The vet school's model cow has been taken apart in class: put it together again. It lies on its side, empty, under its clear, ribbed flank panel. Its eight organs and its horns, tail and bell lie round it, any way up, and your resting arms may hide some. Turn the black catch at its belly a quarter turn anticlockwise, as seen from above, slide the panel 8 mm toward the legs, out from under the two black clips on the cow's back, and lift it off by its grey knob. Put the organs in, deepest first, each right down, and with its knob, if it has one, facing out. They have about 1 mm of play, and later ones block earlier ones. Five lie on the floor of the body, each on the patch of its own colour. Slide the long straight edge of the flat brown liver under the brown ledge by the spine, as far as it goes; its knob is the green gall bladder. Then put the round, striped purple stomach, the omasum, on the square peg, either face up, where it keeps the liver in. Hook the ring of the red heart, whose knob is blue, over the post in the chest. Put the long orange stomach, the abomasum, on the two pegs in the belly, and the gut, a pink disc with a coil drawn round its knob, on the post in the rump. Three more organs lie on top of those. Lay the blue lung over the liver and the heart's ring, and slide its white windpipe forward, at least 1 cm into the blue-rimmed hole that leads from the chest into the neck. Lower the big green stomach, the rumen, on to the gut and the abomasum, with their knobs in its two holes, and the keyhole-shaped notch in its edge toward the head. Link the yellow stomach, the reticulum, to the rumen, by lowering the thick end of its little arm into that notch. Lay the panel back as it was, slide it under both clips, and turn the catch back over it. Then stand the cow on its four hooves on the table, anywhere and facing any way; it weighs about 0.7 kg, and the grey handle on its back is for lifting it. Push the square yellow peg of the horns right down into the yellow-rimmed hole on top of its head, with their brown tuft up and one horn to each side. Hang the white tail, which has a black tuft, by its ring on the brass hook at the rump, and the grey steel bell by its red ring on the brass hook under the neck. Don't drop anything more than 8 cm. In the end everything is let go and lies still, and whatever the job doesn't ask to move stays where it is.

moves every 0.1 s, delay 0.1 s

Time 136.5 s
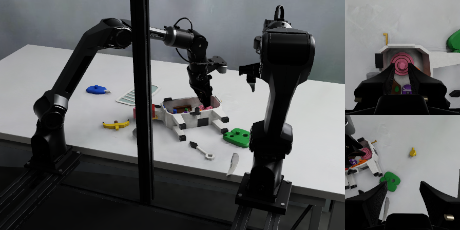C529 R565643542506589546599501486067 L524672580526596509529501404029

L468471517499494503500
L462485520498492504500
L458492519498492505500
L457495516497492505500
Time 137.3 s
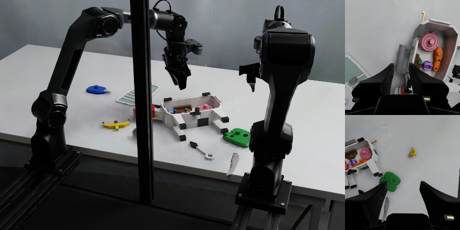C529 R565643542506589546599501486067 L502664592517598509547500412030

L455495508497493504500
L454495506497493504500
L454495504497492504500
L454495503497492504500
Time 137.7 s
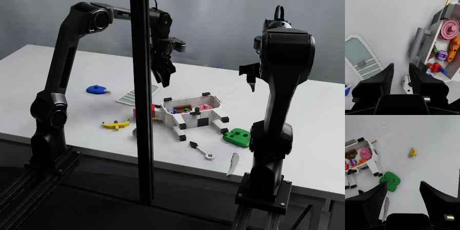C529 R565643542506589546599501486067 L488663596513599508555500417030

L454495502497492504500
L454496501496492504500
L455497506497491504500
L456499510497490504500
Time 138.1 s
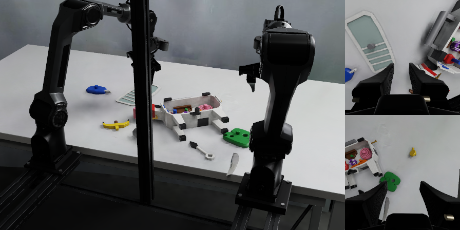C529 R565643542506589546599501486067 L474663598508599506564499424030

L458499513497490503500
L460500517498490503500
L462501521499490502500
L464503523499490502500
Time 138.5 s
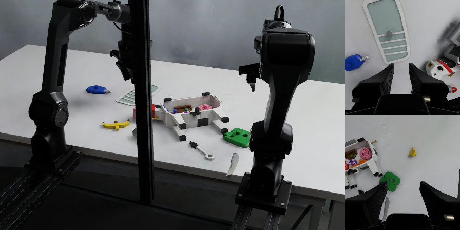C529 R565643542506589546599501486067 L460664604505600505574500433030

L464504525499490502500
L464503525499490502500
L464503523499490502500
L463503521499491501500
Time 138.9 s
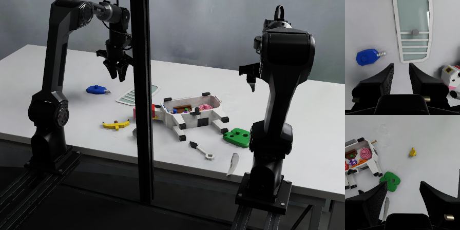C529 R565643542506589546599501486067 L449666613503600506583500444030

L463503519499491501500
L467502516499492501500
L474501512499494501500
L479500508499496501500
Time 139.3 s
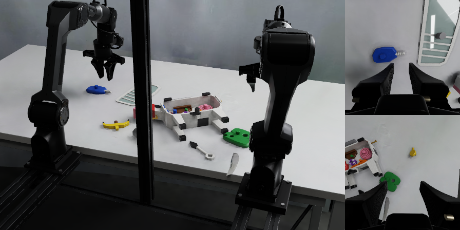C529 R565643542506589546599501486067 L437669619502600506589501454030

L482500506498497501500
L484499504498497501500
L486499503
L489498502499499501500
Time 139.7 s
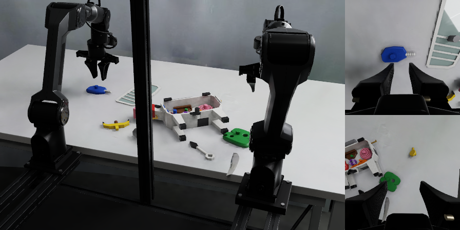C529 R565643542506589546599501486067 L431670622501600505591501459030

L490498502499499501500
L490498502
L490498502499499501500
L491497501
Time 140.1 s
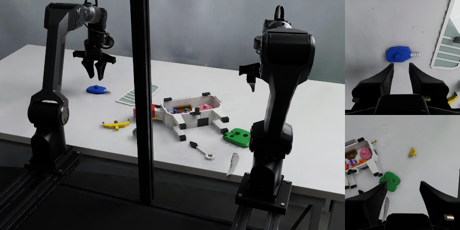C529 R565643542506589546599501486067 L428670623501600505592501461030

L494497500
L497497499
L498497498
L498496498
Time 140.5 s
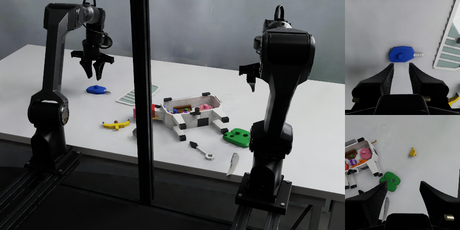C529 R565643542506589546599501486067 L427671624501600505593501462030

L498496498
L499497499
L499497500
L499498500
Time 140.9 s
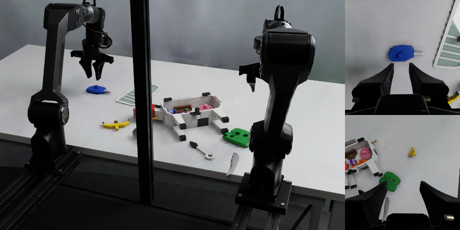C529 R565643542506589546599501486067 L426670623500600504592501461030

hold
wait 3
L502508504499499500500
L503516506
L503517506498499500500
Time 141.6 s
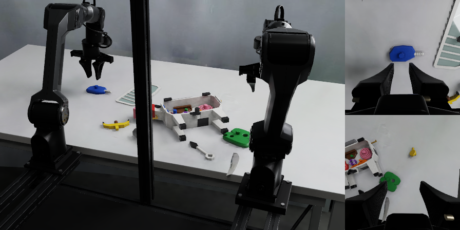C529 R565643542506589546599501486067 L426671624500600504592501461030

L503519505
L503517505
L503516505499499500500
L503514505
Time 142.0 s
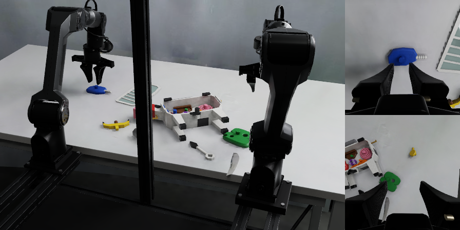C529 R565643542506589546599501486067 L426676625499600500592501461030

L503510504
L503510504
L503510504
L503512503
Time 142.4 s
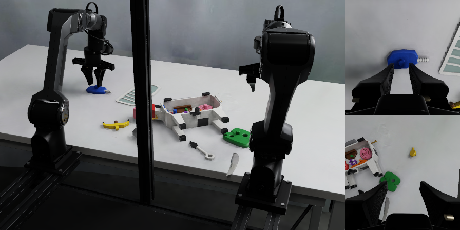C529 R565643542506589546599501486067 L426678625499600499592500461030

L503512503
L502510501
L502508500
L502507499
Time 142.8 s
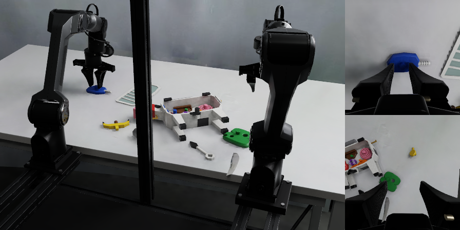C529 R565643542506589546599501486067 L427680626500600501592501461030

L502507499
L501506499
L501506499
L501505499
L501504499
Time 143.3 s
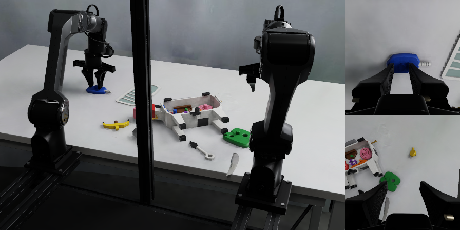C529 R565643542506589546599501486067 L427681626500600501592501462030

L500502499
hold
hold
hold
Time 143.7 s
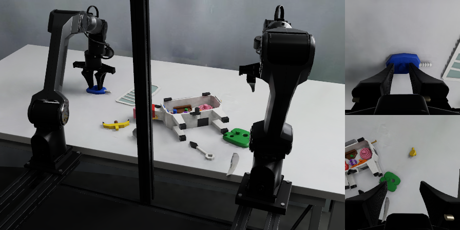C529 R565643542506589546599501486067 L427682626500600500593501462030

hold
L500499500500500500469
L500499500500500500469
L500500500500500500485
L500500500500500500488
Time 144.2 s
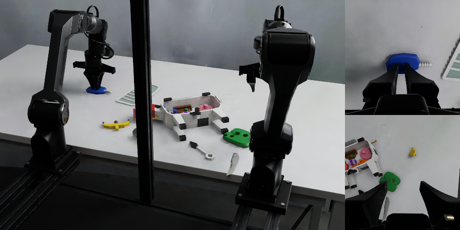C529 R565643542506589546599501486067 L427682626500600500593500462013

L500500500500500500488
L500500500500500500488
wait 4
L506490497500504500490
L511481493499508500490
L520479487499516499490
L527479483498522499490
L530482479498525499490
